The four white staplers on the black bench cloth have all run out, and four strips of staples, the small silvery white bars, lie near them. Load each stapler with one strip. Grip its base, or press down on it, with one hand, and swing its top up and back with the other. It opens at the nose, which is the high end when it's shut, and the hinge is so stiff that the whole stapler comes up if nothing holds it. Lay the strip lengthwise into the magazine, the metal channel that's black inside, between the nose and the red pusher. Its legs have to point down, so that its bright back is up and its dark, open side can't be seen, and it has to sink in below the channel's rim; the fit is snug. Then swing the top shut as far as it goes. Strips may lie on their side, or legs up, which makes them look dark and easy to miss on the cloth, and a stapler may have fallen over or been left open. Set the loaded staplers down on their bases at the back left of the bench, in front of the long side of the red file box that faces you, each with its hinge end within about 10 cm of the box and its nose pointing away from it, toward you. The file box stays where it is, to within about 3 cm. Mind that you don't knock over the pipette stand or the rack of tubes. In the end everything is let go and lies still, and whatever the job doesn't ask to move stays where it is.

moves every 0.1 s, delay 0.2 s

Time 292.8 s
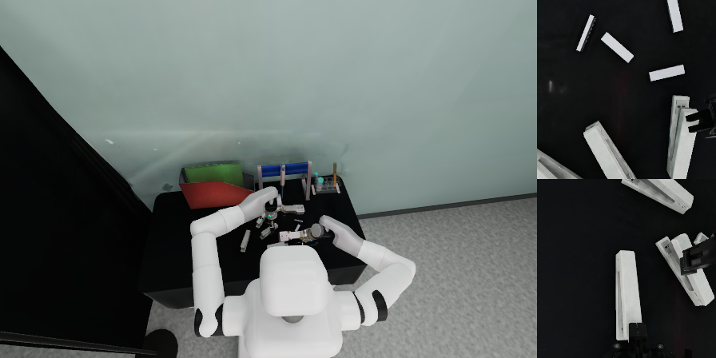C552 R521796372445581519489470595000e624733316 L502790385499600500514501401045e441703342

R504504493509501494500 L511508466499499499500
R502503493505501496500 L506506479
R503503493506501495500 L499509492
R505503494509501494500 L502514491
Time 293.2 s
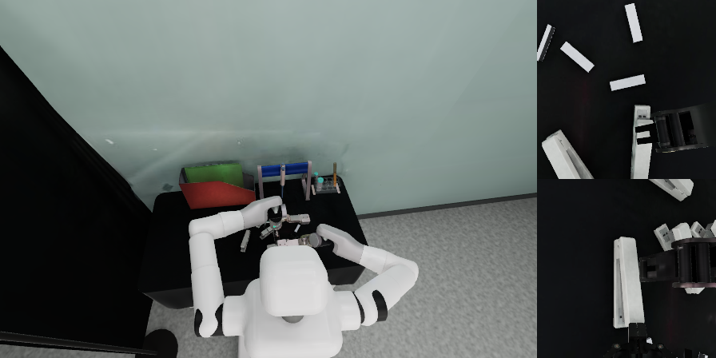C552 R523796370452582531489459591000e625733314 L507791374500600500515500401045e439703342

R504504492509501494500 L503517489
R505504492511502492500 L502510493
R506504491513502491500 L500504496e504492501
R503505488512501492500 Le505487502
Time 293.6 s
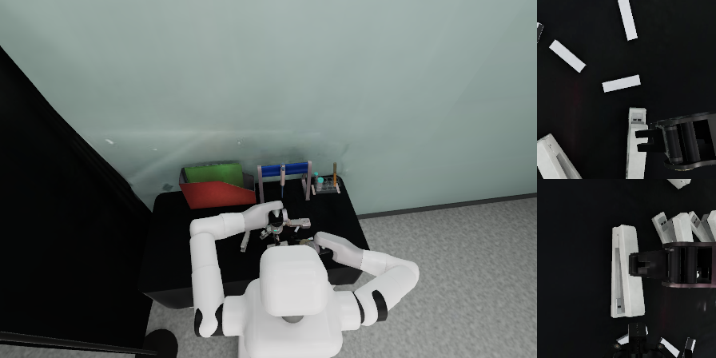C552 R527796371461580546487446583000e625733313 L508796372500600501515501401045e440703342

R503505489511501492500 L498499502
R502504491508501494500
R501504491508500494500
R503503493510501493500 Le507485501
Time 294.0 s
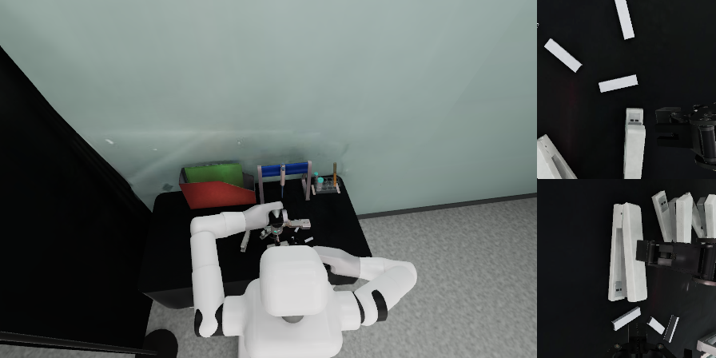C552 R529797369471574560483434573000e624736313 L508796372500600501515501401045e441700342

R502504491509501494500e493513496 Le508482501
R500503493504500497500e496510494 L498498504
R499505493
hold
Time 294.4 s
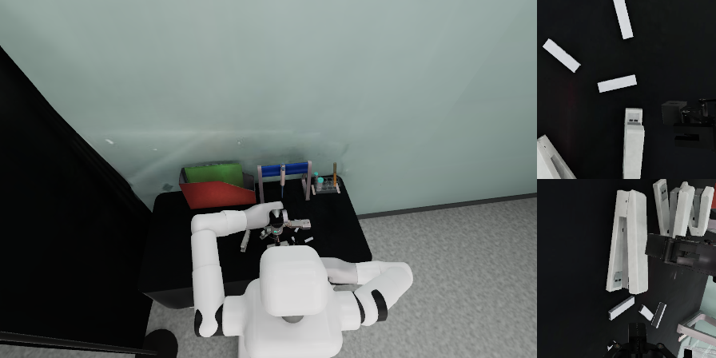C552 R531798367477568569478427565000e622738312 L507796372499600501514501401045e442698343

R498501499
R498501499
hold
hold
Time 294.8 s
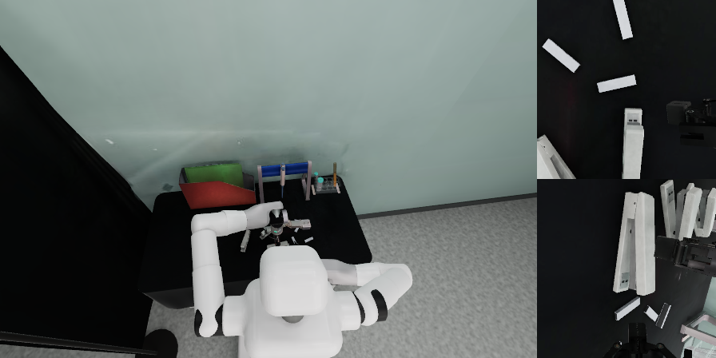C552 R531798367477568569479427565000e622739312 L508796371500600500515500401045e443697343

hold
hold
hold
R500502502
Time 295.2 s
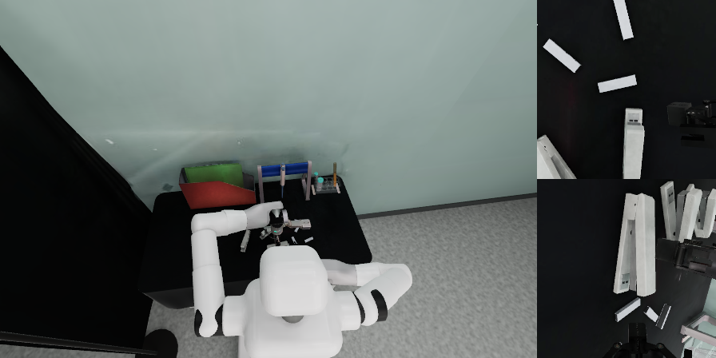C552 R531798367477568569479427565000e622739312 L508796372500600500515500401045e443697343

R499504504
R498504504
R497505504
R497505504e497509493
R498505504e497510491
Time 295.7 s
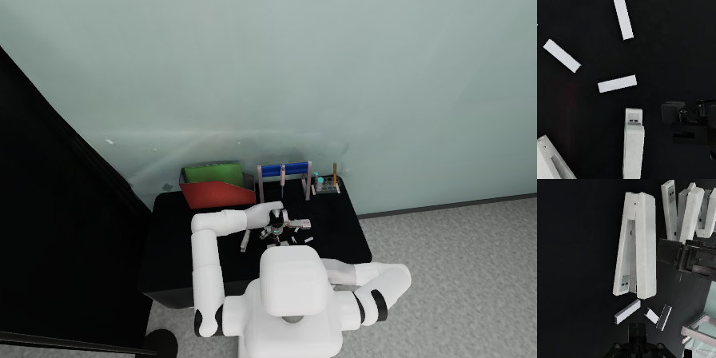C552 R530800368478568570479427565000e621740311 L508796372500600500515500401045e443697343

R498506503
R498506504
R498505504
R498505504
